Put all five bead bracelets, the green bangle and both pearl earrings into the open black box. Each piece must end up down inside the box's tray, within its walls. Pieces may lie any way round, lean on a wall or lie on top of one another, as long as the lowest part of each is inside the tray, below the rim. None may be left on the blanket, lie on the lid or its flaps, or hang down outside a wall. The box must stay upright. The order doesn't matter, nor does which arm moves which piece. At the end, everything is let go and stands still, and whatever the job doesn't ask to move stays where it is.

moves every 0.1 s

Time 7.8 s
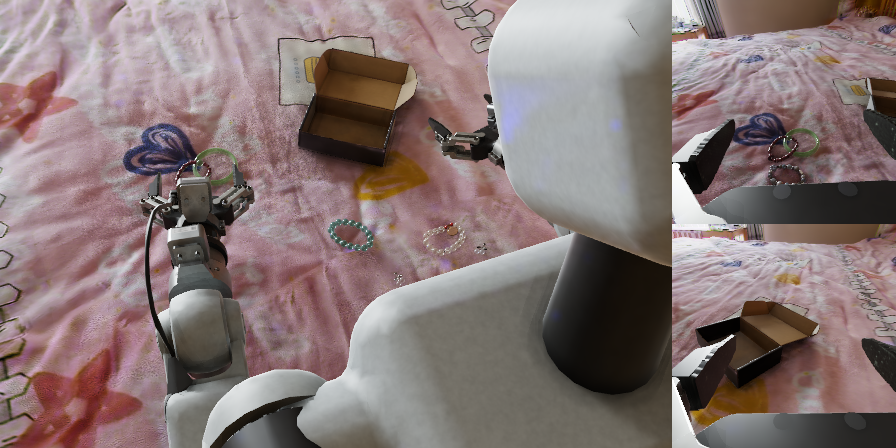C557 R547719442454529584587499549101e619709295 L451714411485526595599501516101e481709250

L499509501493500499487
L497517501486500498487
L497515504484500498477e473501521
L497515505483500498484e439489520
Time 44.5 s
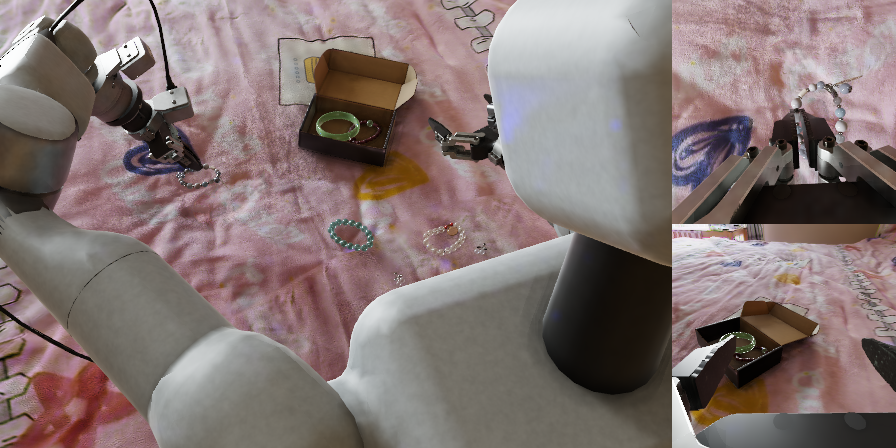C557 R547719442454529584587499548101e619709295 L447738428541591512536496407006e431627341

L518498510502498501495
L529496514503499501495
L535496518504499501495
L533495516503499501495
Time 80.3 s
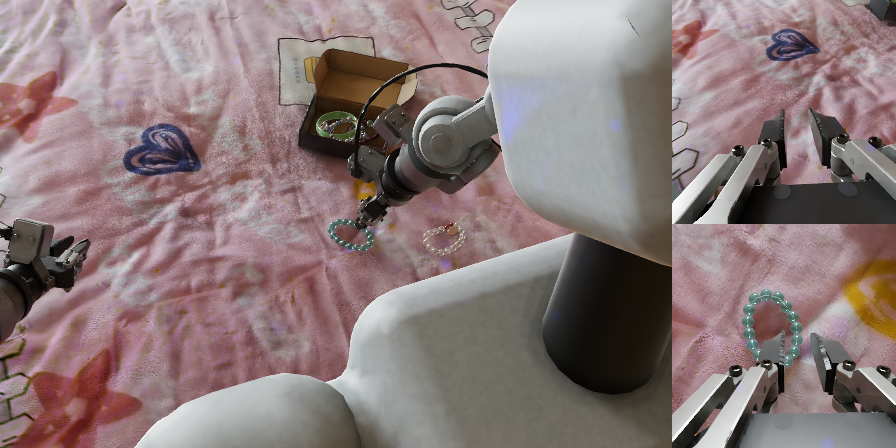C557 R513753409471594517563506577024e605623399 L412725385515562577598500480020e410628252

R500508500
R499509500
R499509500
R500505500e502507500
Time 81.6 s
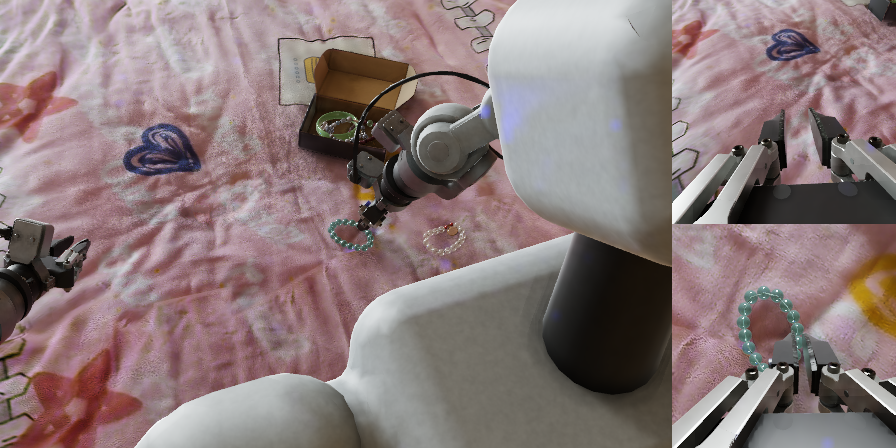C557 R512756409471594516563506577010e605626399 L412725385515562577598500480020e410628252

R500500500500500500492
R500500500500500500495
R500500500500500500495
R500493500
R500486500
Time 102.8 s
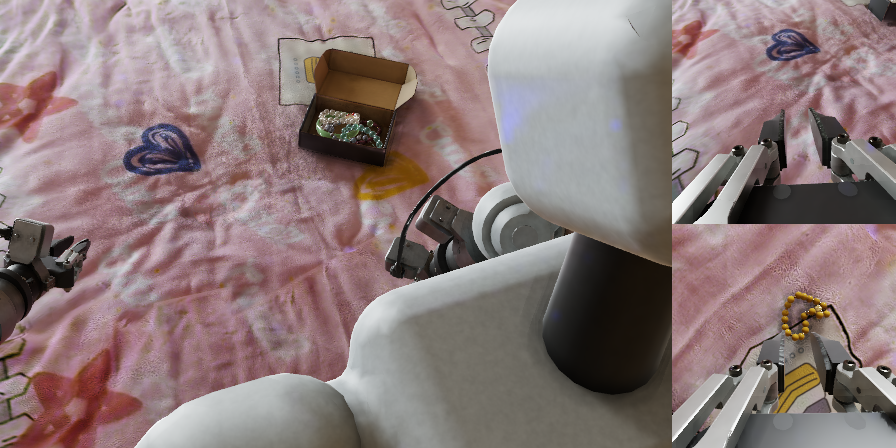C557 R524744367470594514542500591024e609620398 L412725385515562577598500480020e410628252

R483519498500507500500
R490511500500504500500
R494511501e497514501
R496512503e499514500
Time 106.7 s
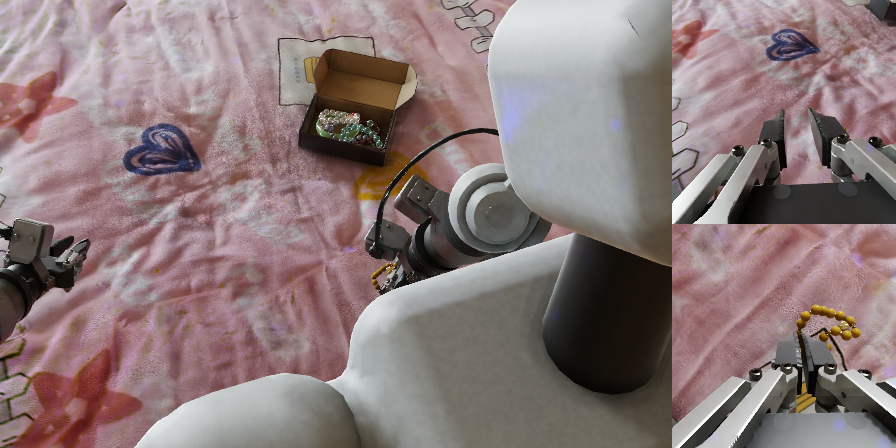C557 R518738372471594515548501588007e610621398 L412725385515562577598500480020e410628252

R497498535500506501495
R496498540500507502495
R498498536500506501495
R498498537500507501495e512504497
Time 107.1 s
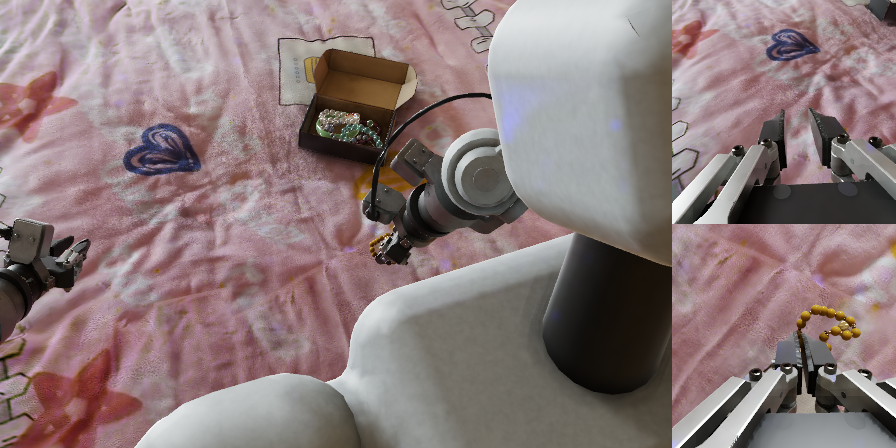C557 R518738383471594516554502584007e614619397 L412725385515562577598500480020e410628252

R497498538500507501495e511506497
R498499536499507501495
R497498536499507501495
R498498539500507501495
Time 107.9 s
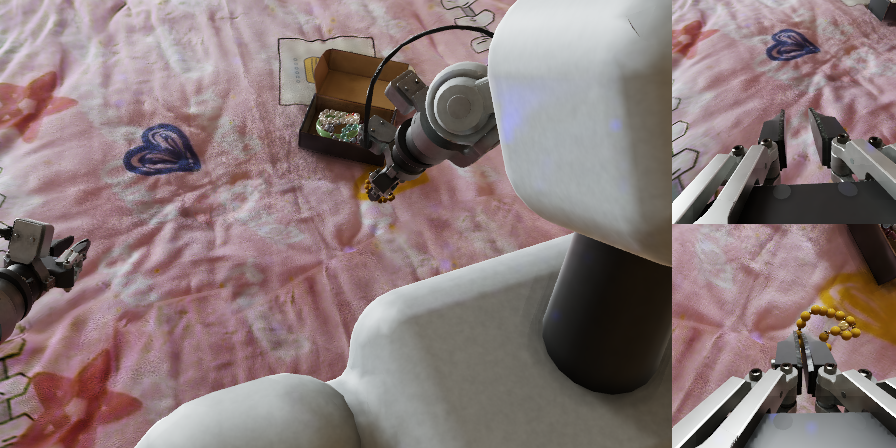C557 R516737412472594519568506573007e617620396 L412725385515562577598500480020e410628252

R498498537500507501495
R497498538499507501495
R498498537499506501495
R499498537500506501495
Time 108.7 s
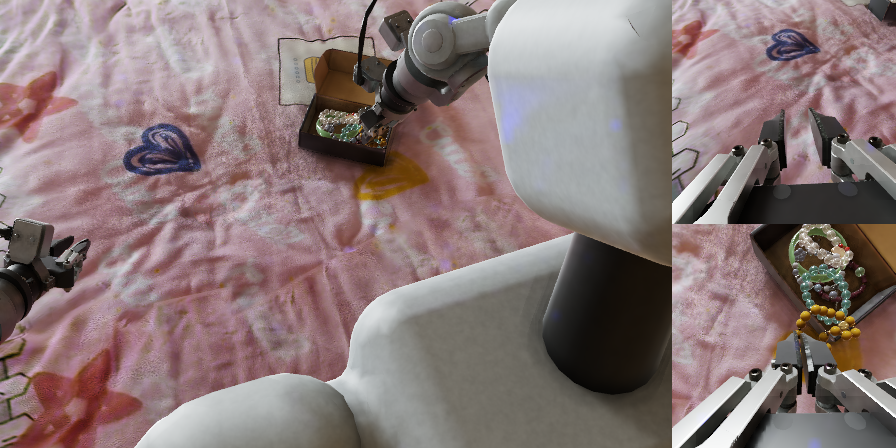C557 R514735438473594521579509560007e612622398 L412725385515562577598500480020e410628252

R499498538500506501495
R500506533500506501495
R498512527500505501495
R500514523499504500495e483503503
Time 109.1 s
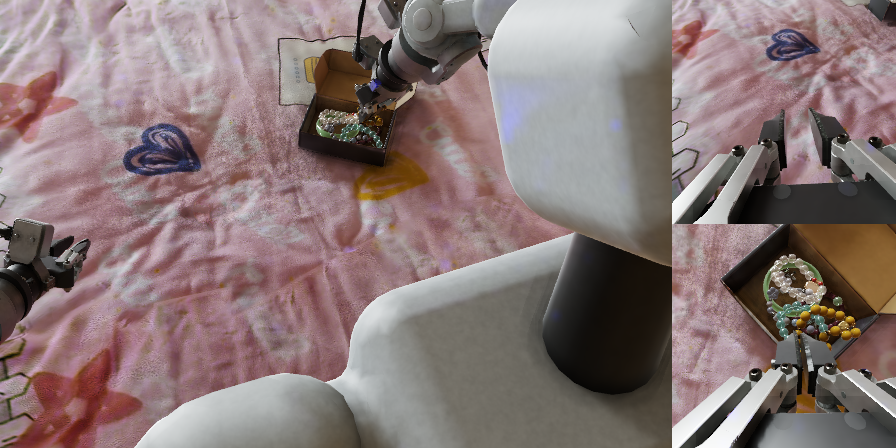C557 R512738450473594523583511554007e608624399 L412725385515562577598500480020e410628252

R500515514e485500503
R502515508
R502514503
R501512501
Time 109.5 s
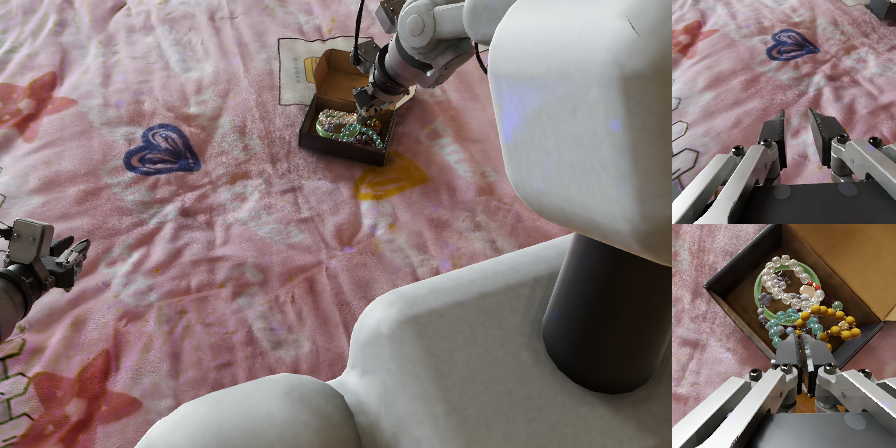C557 R512743452474594522584511553007e604625400 L412725385515562577598500480020e410628252

R501510502
R501507502
R500507501e493495501
R500507501e491495501
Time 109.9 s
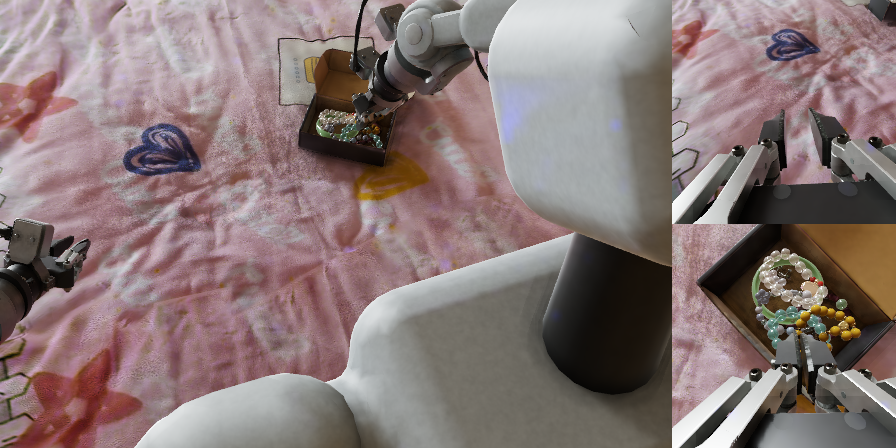C557 R512746451474594522584511553007e602626400 L412725385515562577598500480020e410628252

R501507502
R502504503
R501502502501500500516
R501501502501500500516
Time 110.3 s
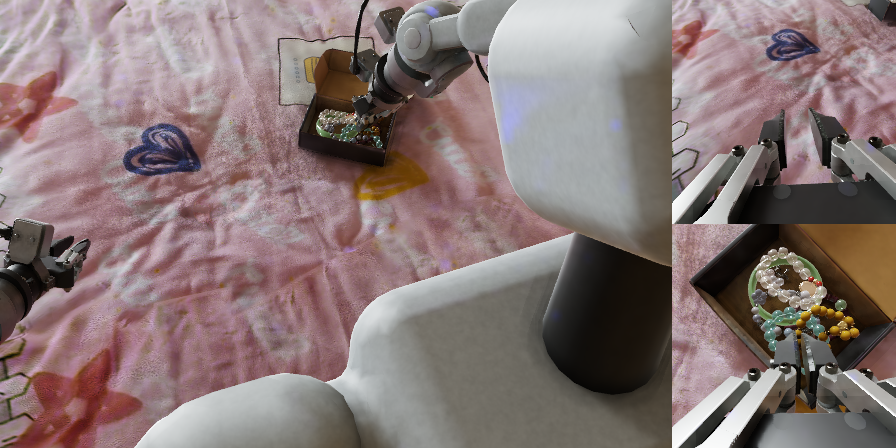C557 R512747452474594523584510553012e601625400 L412725385515562577598500480020e410628252

R500501500500500500513
Re496495500
Re496495500
R501499502
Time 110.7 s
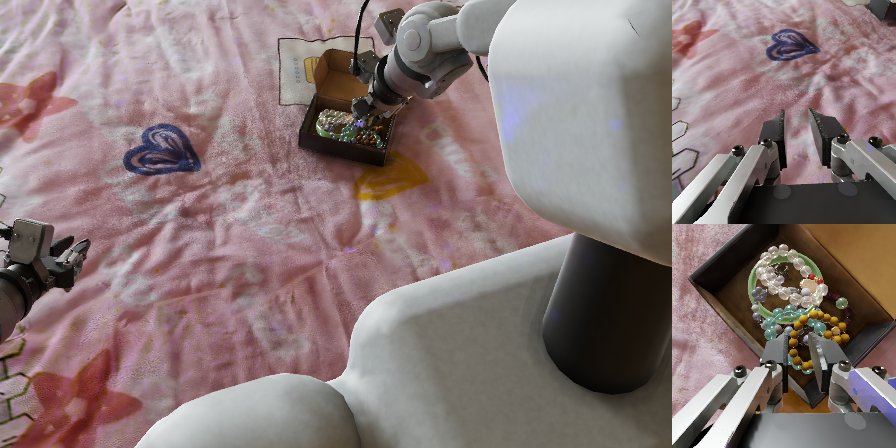C557 R512748452474594523584510554021e600624400 L412725385515562577598500480020e410628252

R500499502
hold
R500489502
R501478502
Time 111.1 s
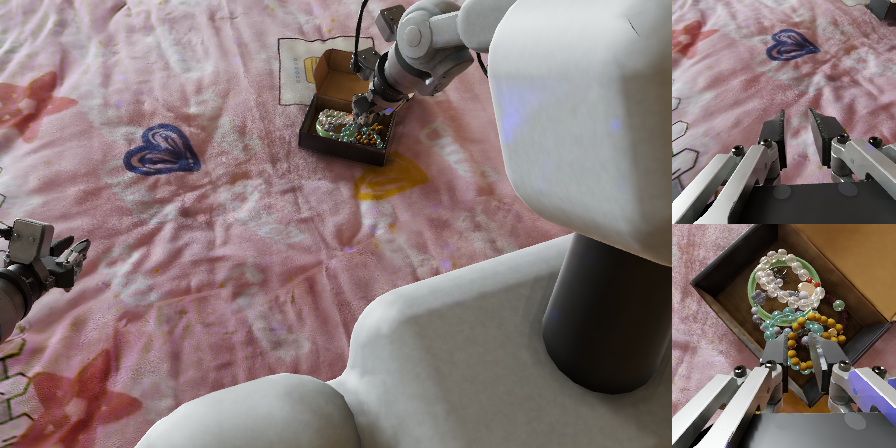C557 R513745453474594523584510553021e601623400 L412725385515562577598500480020e410628252

R504464499500500500505
R507457495500500500505
R512457487500500501520
R517461481500499501518
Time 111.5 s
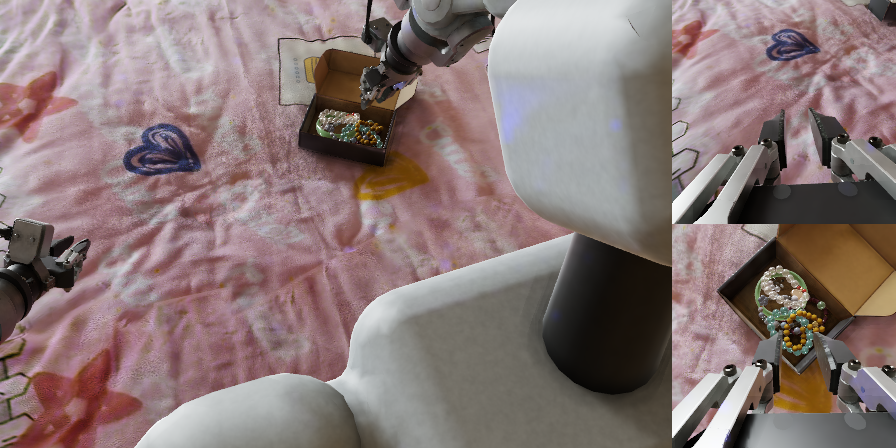C557 R517729451474594524585510552034e609614398 L412725385515562577598500480020e410628252

R515473481499499500520
R510481484499499500512
R505492490500499500507
R503498495e500493498
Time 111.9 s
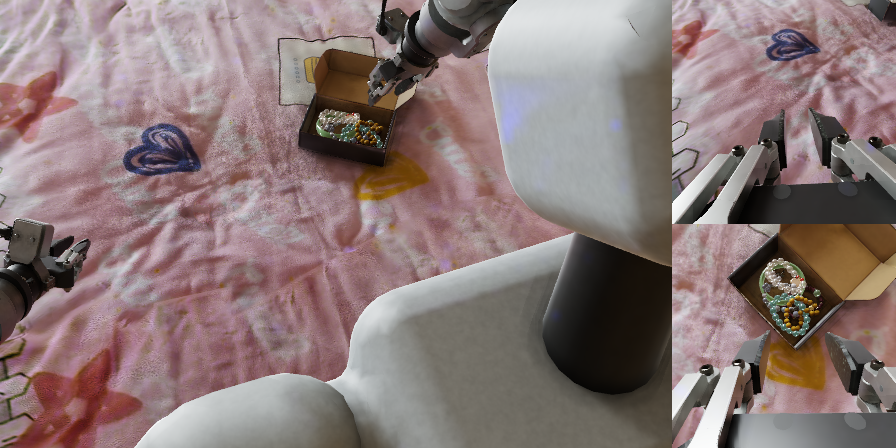C557 R521722446473593524584511553049e616609395 L412725385515562577598500480020e410628252

R501502497e496495500
hold
R500501498
hold
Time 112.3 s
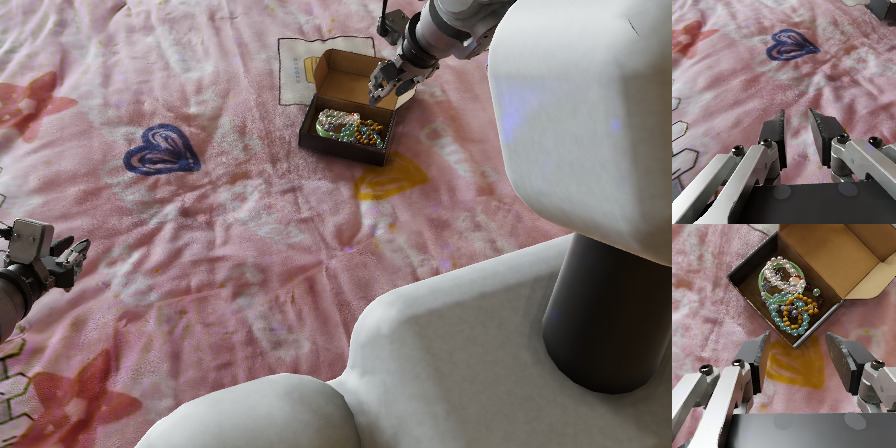C557 R521723446474593524584510553049e615608395 L412725385515562577598500480020e410628252

hold
hold
hold
hold
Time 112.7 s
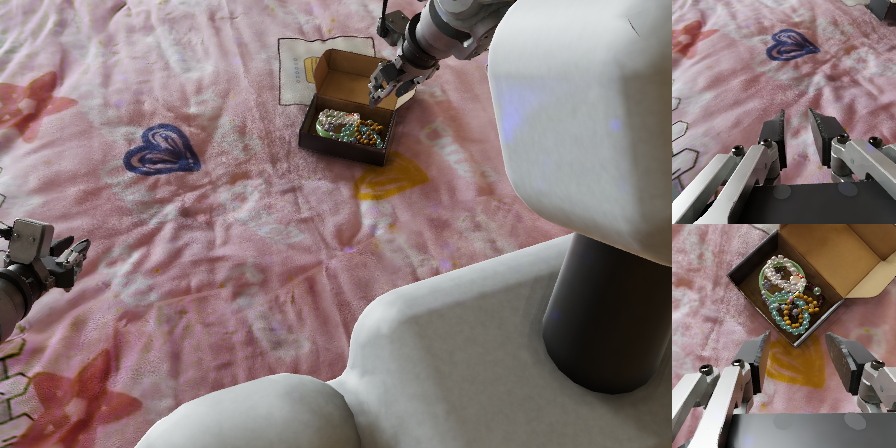C557 R521723446474594523584510553049e615607395 L412725385515562577598500480020e410628252

hold
hold
hold
hold
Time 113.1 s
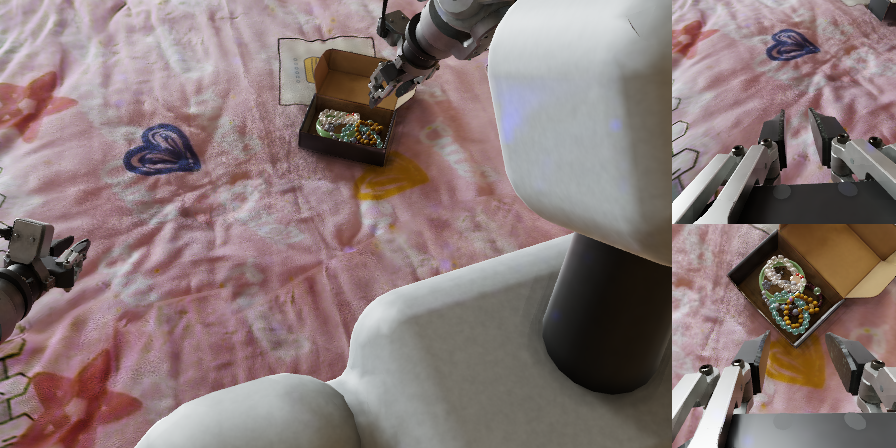C557 R521723446474594523584510553049e615607395 L412725385515562577598500480020e410628252

hold
hold
hold
hold
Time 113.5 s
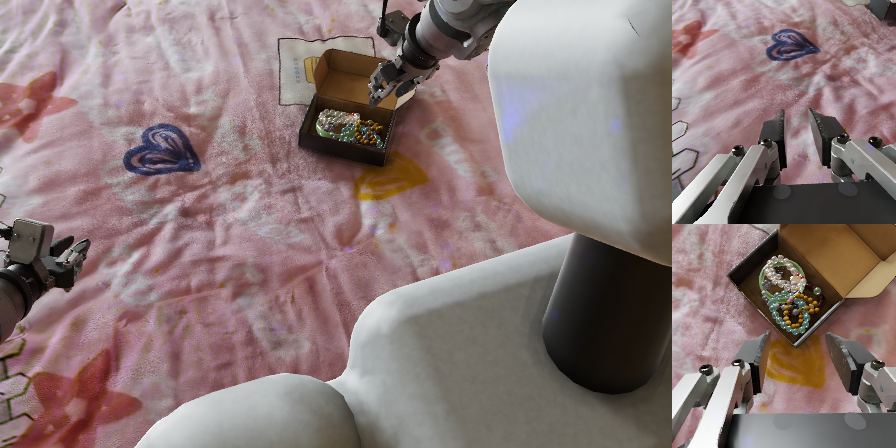C557 R521723446474594523584510553049e615607395 L412725385515562577598500480020e410628252

done
